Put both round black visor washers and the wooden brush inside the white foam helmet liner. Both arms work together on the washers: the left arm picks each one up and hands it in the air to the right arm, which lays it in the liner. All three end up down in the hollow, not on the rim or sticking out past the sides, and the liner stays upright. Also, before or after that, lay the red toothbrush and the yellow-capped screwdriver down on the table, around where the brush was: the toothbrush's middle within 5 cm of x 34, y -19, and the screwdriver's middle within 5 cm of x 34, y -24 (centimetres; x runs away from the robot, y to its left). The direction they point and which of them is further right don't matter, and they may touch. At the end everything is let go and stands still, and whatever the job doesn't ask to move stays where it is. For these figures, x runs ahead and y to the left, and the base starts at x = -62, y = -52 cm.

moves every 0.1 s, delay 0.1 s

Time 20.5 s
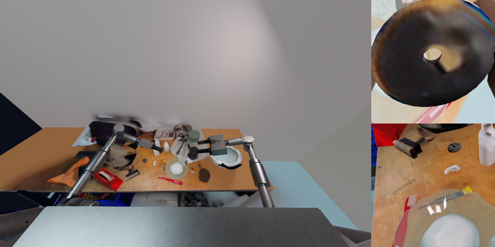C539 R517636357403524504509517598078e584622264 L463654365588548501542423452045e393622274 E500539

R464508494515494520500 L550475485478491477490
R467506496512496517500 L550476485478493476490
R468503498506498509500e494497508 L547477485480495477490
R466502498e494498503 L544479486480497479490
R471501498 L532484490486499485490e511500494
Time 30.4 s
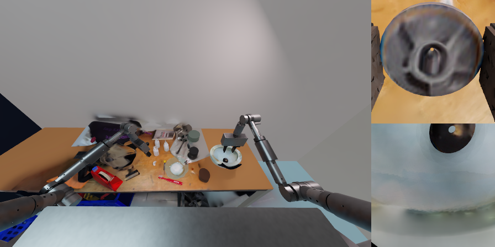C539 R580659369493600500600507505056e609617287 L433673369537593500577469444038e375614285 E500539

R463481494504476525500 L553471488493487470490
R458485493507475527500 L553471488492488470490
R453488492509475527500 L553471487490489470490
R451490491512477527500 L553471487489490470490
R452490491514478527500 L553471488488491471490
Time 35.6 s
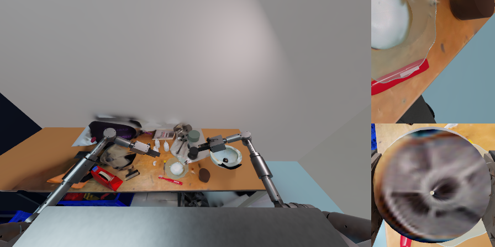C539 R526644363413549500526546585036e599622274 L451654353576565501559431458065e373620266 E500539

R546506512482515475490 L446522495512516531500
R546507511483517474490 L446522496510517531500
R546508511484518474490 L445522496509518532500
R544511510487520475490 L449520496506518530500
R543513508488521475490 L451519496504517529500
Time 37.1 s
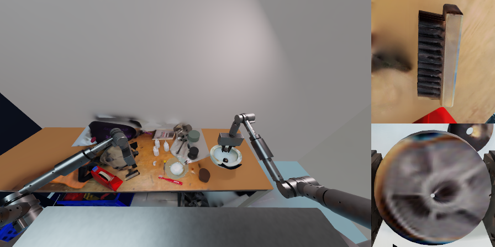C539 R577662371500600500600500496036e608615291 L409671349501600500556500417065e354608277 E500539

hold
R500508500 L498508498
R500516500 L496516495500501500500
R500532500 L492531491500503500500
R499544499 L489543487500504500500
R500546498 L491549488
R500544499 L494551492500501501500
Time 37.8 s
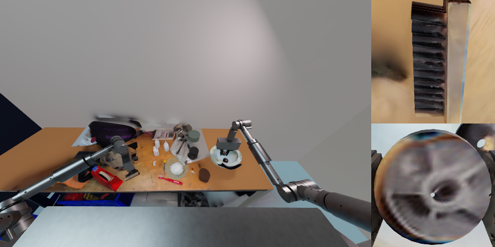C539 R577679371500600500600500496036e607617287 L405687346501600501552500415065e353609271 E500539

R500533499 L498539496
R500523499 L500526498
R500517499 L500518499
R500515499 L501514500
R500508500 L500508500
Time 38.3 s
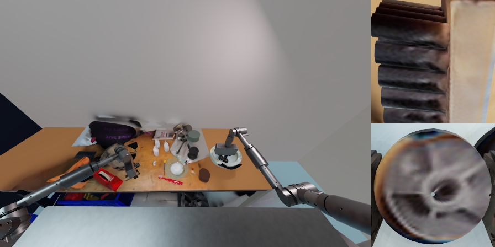C539 R577692371500600500600500496036e606618285 L404702344500600501552501414065e356611268 E500539

L500502500
hold
hold
R499500500500500500524 L500500500500500500463
R499500500500500500524 L500500500500500500463
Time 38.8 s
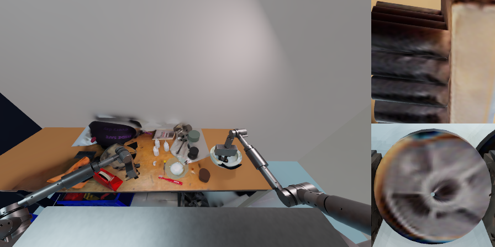C539 R577692371500600499600500496042e606618285 L404702344500600501552501414056e356611268 E500539

R500500500500500500511 L500500500500500500481
L500500500500500500486
L500500500500500500486
L500500500500500500486
R500490500 L501490500
R500480500 L502480500
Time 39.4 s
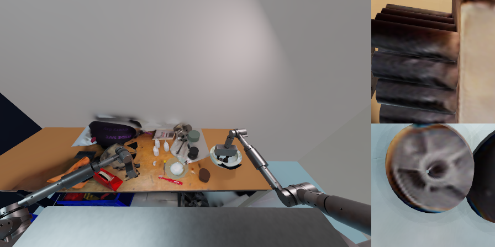C539 R577692371500600499600500496060e606618285 L405702344500600501551500414043e356611269 E500539

R500461500 L510464501
R500446501 L516452502
R495442501 L530453505501504487490
R491444499 L541459507501509475490
R486460498501495505500 L548466507502509472490
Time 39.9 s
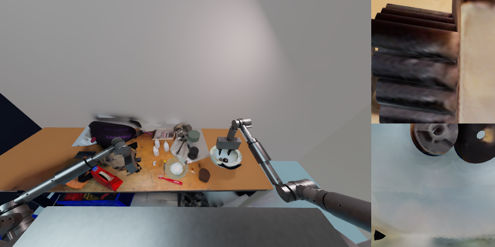C539 R575666370501600499600499496060e607617288 L417680346518598500545492411042e355610270 E500539

R482475498501490510500 L554470507503509471490
R475484495502482518500 L557471506503509471490
R468486493504475525500 L557471507504508471490
R463490491507475527500 L557471507505507471490
R458493491510476527500 L557471507506506471490
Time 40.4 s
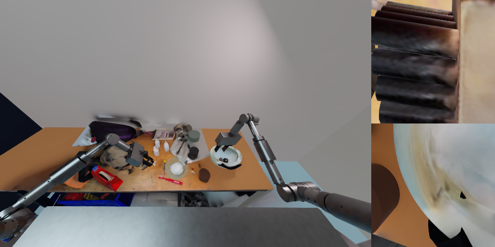C539 R562656368470595500592529528060e607617287 L444665349562579500523482404042e359613267 E500539

R455496490512477527500 L557470507507506470490
R455496490514477527500 L557470507507505470490
R455495489517479527500 L557470507508504471490
R455495490518481528500 L557469507509503471490
R456496489520484527500 L555470507508502472490
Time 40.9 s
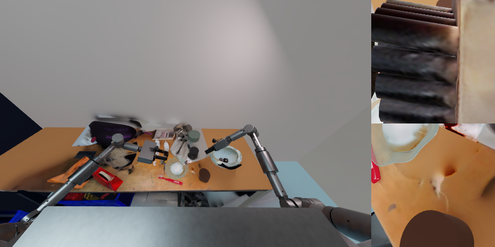C539 R538653363428569500547549573060e604621276 L473650352594535500504490401042e374620266 E500539

R456495490522486527500 L552472506507502473490
R455494489523488527500 L538479505505501481490
R455494490523490527500 L525485503503500488490
R455494491525493527500 L512493502502500494490
R457494492525495527500 L504498500
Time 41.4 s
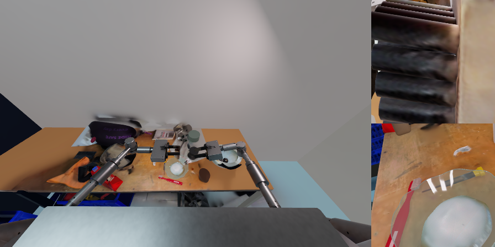C539 R513650357402520500503518598060e592623268 L493640355600500500500500400042e391623269 E500539

R457496494517498519500
R458496497509500512500
R463497498504500506500
R469498499
R474498499
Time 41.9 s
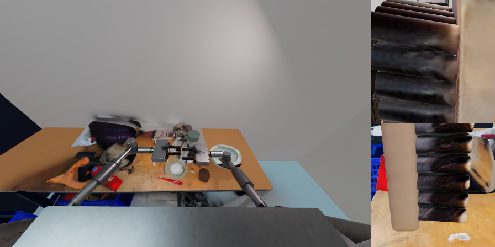C539 R493648355400499500500500600060e582621270 L493639355600500500500500400042e392623269 E500539

R478499499
R488500499
R497500500
hold
hold
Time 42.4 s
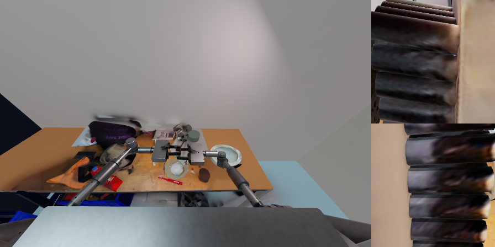C539 R487648355400499500500500600060e579620271 L493639355600500500500500400042e392623269 E500539

hold
R500500500500500500467
R499500500500500500467
R500500500500500500485
R500500500500500500485
R500500500500500500485
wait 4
L500500500500500500519
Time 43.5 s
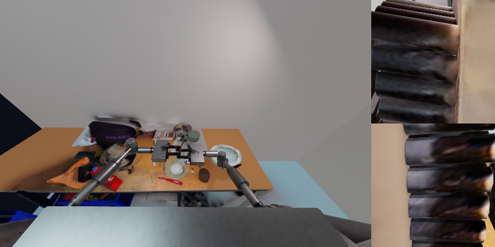C539 R487648355400499500500500600042e579620271 L493639355600500500500500400042e392623269 E500539

L500500500500500500519
L500500500500500500508
hold
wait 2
R510500500 L491500500
R520500500 L482500500
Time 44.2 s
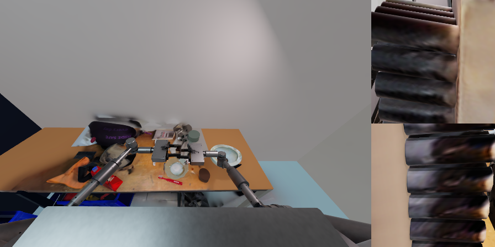C539 R488648355400500500500500600042e580620270 L493639355600500500500500400061e391623269 E500539

R539501503500500494490 L475503498
R554501505500500489490 L472506496
R561501509500500480490 L479509495501500508500
R563501512500500471490 L488510494503500516500
R564501514501500468490 L492517488505501526500
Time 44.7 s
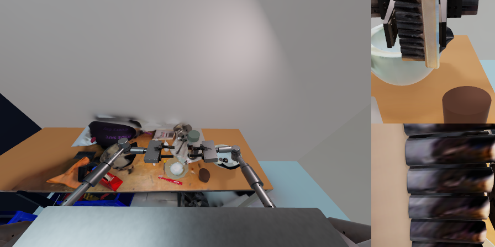C539 R516648359404528500501502600042e595622270 L482642353599511500500503400061e383622267 E500539

R564501514500500468490 L493524484505501534500
R564501514500500468490 L494527481506502536500
R563499515501500468490 L494528480507504537500
R564500515500500468490 L494528481506505538500
R564501515500500468490 L495526481506505537500e507494531
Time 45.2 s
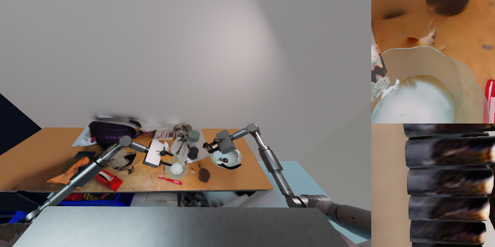C539 R549649366435576500502502600042e615618281 L479656343571570500491508401061e375619271 E500539

R564509512500500468490 L495525482505506537500e519494536
R562515510500500467490 L496524482504507537500
R556521507500500469490 L497521484503507534500
R550525504501500471490 L498520485503506531500
R536522501500500479490 L499514489502504523500
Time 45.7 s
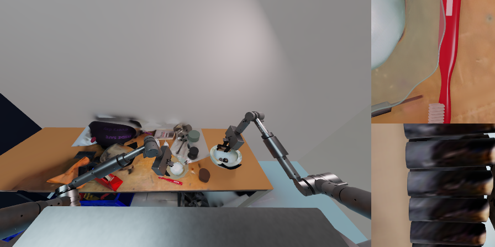C539 R577657370483598500503501600042e625611292 L476669334519598500478504403061e385615287 E500539

R523515501500500486490 L501508493501503515500
R511507501500500494490 L501503498500502507500
R503502500
R500500500
hold
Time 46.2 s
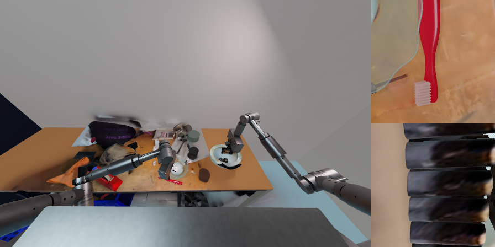C539 R585662370500600500503500600042e627610294 L476672331501600500474500404061e394613293 E500539

hold
R500511500 L492507502500500500463
R500522500 L485513504500500500463
R500540499 L472525508500499500481
R500554499 L462535511500500500495
R500547498 L468544509
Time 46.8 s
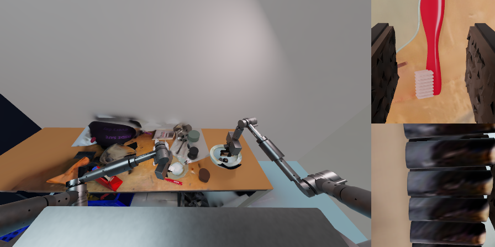C539 R585674371499600500503500600042e626612291 L468679334501600501473501404026e389614291 E500539

R499535499 L480548505
R499525499 L491539501
R500519499 L497529499
R501510500 L500522499
R500503500 L501519499
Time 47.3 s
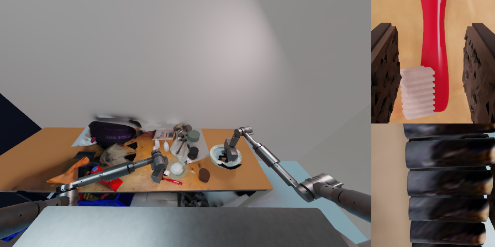C539 R586690370500600499504501600042e624614288 L460700337500600501474501403025e384615287 E500539

L501511500
L500503500
hold
hold
R500500500500500500514 L500500500500500500476
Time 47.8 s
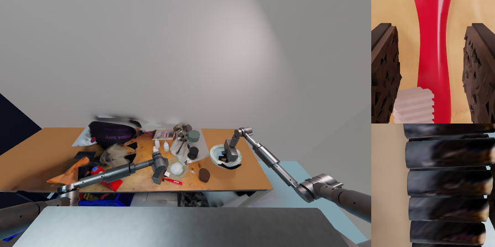C539 R585690370499600499503501600042e624614288 L460703336500600500474500403025e385615286 E500539

R500500500500500500511 L500500500500500500476
L500500500500500500486
L499501498
hold
hold
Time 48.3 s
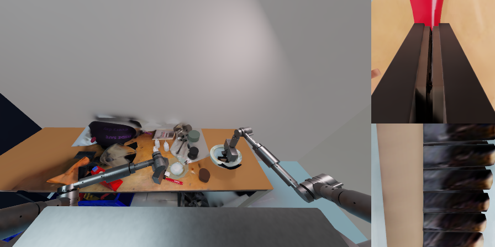C539 R585690370500600499503501600053e624614288 L461702337501600501473501404000e385615286 E500539

R500489500 L498495496
R500479500 L497489491
R500459501 L496480491500491500500
R500443501 L496474492500483500500
R500438502 L492471494500475500500
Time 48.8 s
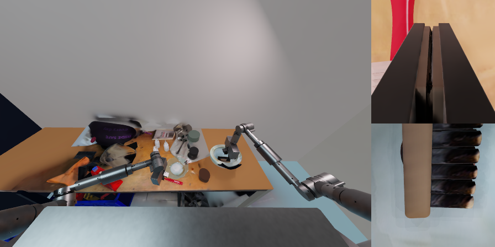C539 R585678370500600499503501600053e625613290 L459696333500600500482500402000e382616283 E500539

R501438501 L487470495500468500500
R500454501 L472481497500466499500
R500469501 L459492497500465499500
R500485501 L451498496499464500500
R500496501 L451500497499465500500
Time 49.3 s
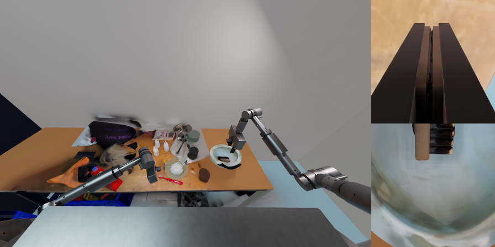C539 R585654370500600500503500600053e627608296 L443685331501600501548500412000e377619269 E500539

L450501497500465500500
L450501497500465500500
L450502497499464500500
L451502497499464500500
L461506497500469500500
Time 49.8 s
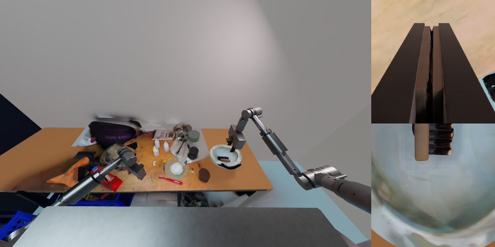C539 R585654371500600500503500600053e627608296 L417686331501600500592500462000e372620253 E500539

L471510497500472500500
L480520498500484500500
L485529499500496500500
L492527498
L497522499
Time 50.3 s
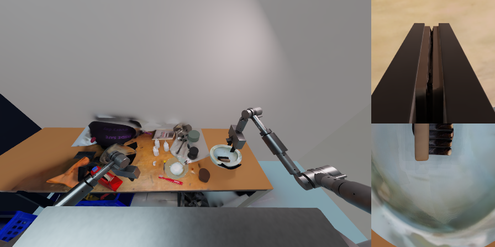C539 R585654371500600500503500600053e627608296 L407695330501600501599500486000e373621245 E500539

L499517500
L500514500
L500507500
hold
hold
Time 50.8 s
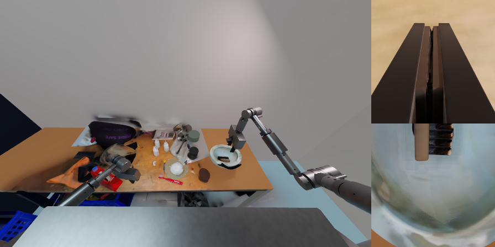C539 R585654371500600500503500600053e627608297 L406702330500600501599500486000e373621245 E500539

hold
L500490500500500500540
L500480500500500500540
L508468500500501500540
L514460500500502500522
L530467500500514500509
